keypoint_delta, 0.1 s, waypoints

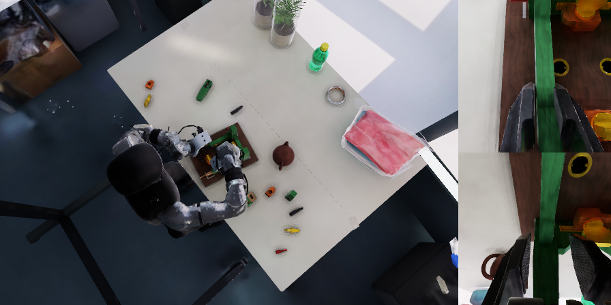R 28 1188 302, 25 96 14, -49 1 87, 36. L -85 1222 359, 64 70 33, 46 0 -89, 14. Camera 1257, -1 97 26, 100 1 0

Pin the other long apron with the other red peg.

R500498501501500496497500504 L501500500492500514505500489
